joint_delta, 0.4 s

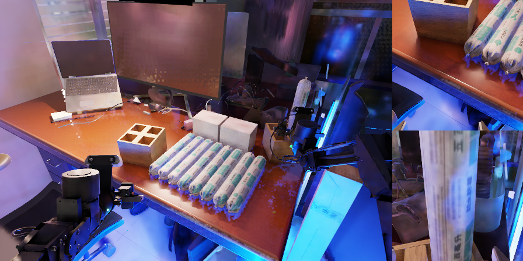R joints 7 129 85 44 22 0, 641 -293 151, 96 -27 -2, -27 -96 0, 72. L joints -3 38 27 -14 -3 -1, 288 295 158, 89 0 -45, 0 -100 0, 52. Camera -127 79 588, 85 2 -53, 2 -100 -1

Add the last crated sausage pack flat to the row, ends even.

R497513523487501499501 L500500500500500500499
